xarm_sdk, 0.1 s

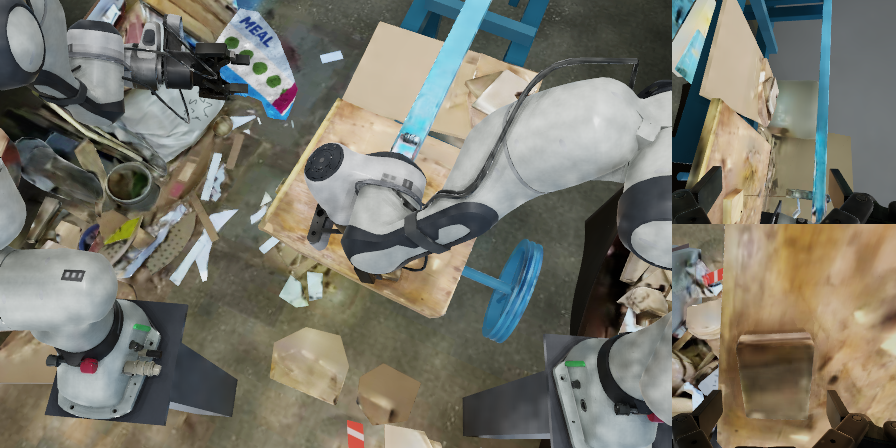R 198 -44 37, -7 -34 -94, 98 -18 0, 88. L 531 262 158, 14 -97 -18, 3 -18 98, 88. Camera -157 29 1057, 38 3 -92, 8 -100 1
right.set_servo_cartesian([197.6, -43.7, 36.8, -179.7, 20.3, 79.9])
right.set_gripper_position(847)
left.set_servo_cartesian([531.0, 261.6, 157.8, 100.2, 0.3, 8.2])
left.set_gripper_position(850)

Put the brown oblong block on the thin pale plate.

right.set_servo_cartesian([198.0, -43.7, 32.0, -179.9, 20.3, 79.2])
right.set_gripper_position(850)
left.set_servo_cartesian([530.8, 261.6, 157.8, 100.2, 0.3, 8.2])
left.set_gripper_position(848)
